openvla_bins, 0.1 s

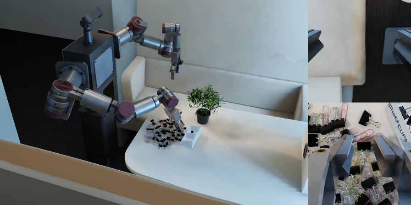R 148 146 1967, 29 57 77, 66 46 -60, 26. L 142 -180 2313, -2 83 56, -36 52 -78, 82. Camera 1267, 0 -83 -56

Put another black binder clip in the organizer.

129 129 130 128 128 129 78 128 128 128 128 128 128 253
